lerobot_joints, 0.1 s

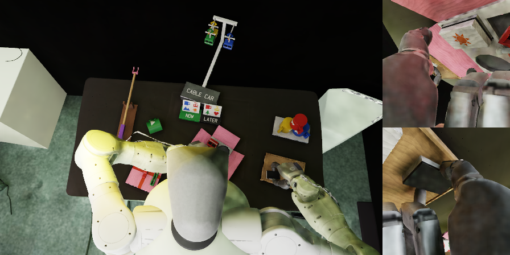R joints -45 -65 97 112 -127 -4 -1, 258 -347 22, 3 25 -97, -100 8 -1, 32, tips -33 -76 200, -30 -116 200, -15 -76 100, 4 -80 92, 22 -87 79. L joints 85 -29 -38 104 -87 -18 -18, 296 -64 52, -28 -43 -86, 86 -51 -2, 69, tips -44 67 199, -42 148 198, -12 79 98, 5 80 91, 25 86 80. Camera 5 4 1310, 34 2 -94, 4 -100 -1
{"right_j1.pos": -45.0, "right_j2.pos": -64.8, "right_j3.pos": 97.2, "right_j4.pos": 111.9, "right_j5.pos": -127.3, "right_j6.pos": -3.8, "right_j7.pos": -1.3, "right_grip.pos": 34, "right_thumb_x.pos": -32.5, "right_thumb_y.pos": -76.2, "right_thumb_z.pos": 200.2, "right_index_x.pos": -29.8, "right_index_y.pos": -115.7, "right_index_z.pos": 200.4, "right_middle_x.pos": -15.5, "right_middle_y.pos": -75.7, "right_middle_z.pos": 99.5, "right_ring_x.pos": 3.7, "right_ring_y.pos": -80.3, "right_ring_z.pos": 92.4, "right_little_x.pos": 22.0, "right_little_y.pos": -87.3, "right_little_z.pos": 79.1, "left_j1.pos": 85.2, "left_j2.pos": -29.2, "left_j3.pos": -37.5, "left_j4.pos": 104.2, "left_j5.pos": -86.7, "left_j6.pos": -17.8, "left_j7.pos": -18.0, "left_grip.pos": 73, "left_thumb_x.pos": -43.6, "left_thumb_y.pos": 66.6, "left_thumb_z.pos": 198.8, "left_index_x.pos": -42.4, "left_index_y.pos": 148.0, "left_index_z.pos": 197.7, "left_middle_x.pos": -12.3, "left_middle_y.pos": 79.2, "left_middle_z.pos": 97.6, "left_ring_x.pos": 5.3, "left_ring_y.pos": 80.2, "left_ring_z.pos": 91.2, "left_little_x.pos": 24.5, "left_little_y.pos": 85.6, "left_little_z.pos": 80.3}

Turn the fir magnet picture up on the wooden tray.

{"right_j1.pos": -45.1, "right_j2.pos": -64.7, "right_j3.pos": 97.2, "right_j4.pos": 112.1, "right_j5.pos": -127.8, "right_j6.pos": -4.0, "right_j7.pos": -1.7, "right_grip.pos": 0, "right_thumb_x.pos": -32.5, "right_thumb_y.pos": -76.2, "right_thumb_z.pos": 200.2, "right_index_x.pos": -29.8, "right_index_y.pos": -115.7, "right_index_z.pos": 200.4, "right_middle_x.pos": -15.5, "right_middle_y.pos": -75.6, "right_middle_z.pos": 99.6, "right_ring_x.pos": 3.7, "right_ring_y.pos": -80.3, "right_ring_z.pos": 92.4, "right_little_x.pos": 22.0, "right_little_y.pos": -87.3, "right_little_z.pos": 79.1, "left_j1.pos": 85.2, "left_j2.pos": -29.2, "left_j3.pos": -37.5, "left_j4.pos": 104.2, "left_j5.pos": -86.7, "left_j6.pos": -17.8, "left_j7.pos": -18.0, "left_grip.pos": 76, "left_thumb_x.pos": -43.3, "left_thumb_y.pos": 67.1, "left_thumb_z.pos": 198.8, "left_index_x.pos": -42.1, "left_index_y.pos": 147.3, "left_index_z.pos": 197.8, "left_middle_x.pos": -12.3, "left_middle_y.pos": 79.2, "left_middle_z.pos": 97.6, "left_ring_x.pos": 5.3, "left_ring_y.pos": 80.2, "left_ring_z.pos": 91.2, "left_little_x.pos": 24.5, "left_little_y.pos": 85.6, "left_little_z.pos": 80.3}
